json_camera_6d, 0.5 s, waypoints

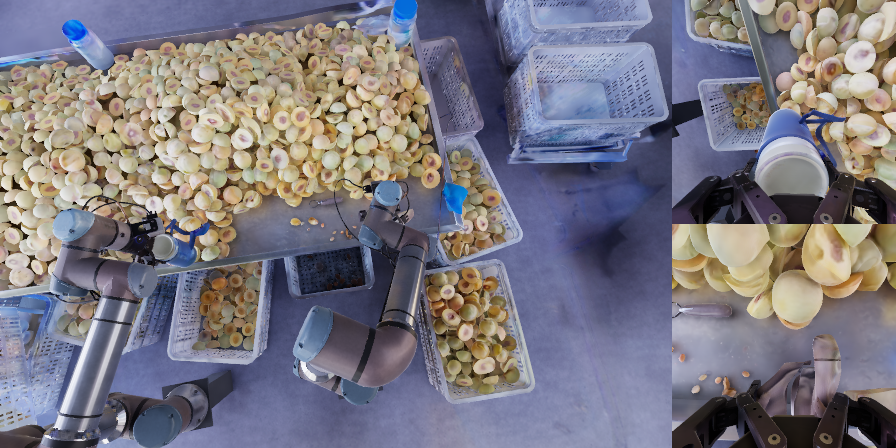R 151 -24 1312, 0 22 98, 98 -18 4, 75. L -521 73 1084, 26 24 94, 11 -97 22, 83. Camera 1354, 0 -22 -98
{"right": {"position": [0.151, -0.024, 1.312], "rotation": [-0.187, -0.958, 0.216, 0.982, -0.182, 0.043], "gripper": 0.075}, "left": {"position": [-0.521, 0.073, 1.084], "rotation": [-0.960, -0.046, 0.275, 0.109, -0.970, 0.217], "gripper": 0.083}}

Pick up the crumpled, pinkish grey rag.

{"right": {"position": [0.095, -0.027, 1.296], "rotation": [-0.655, -0.737, 0.169, 0.756, -0.638, 0.147], "gripper": 0.074}, "left": {"position": [-0.521, 0.073, 1.084], "rotation": [-0.961, -0.047, 0.273, 0.109, -0.970, 0.217], "gripper": 0.043}}
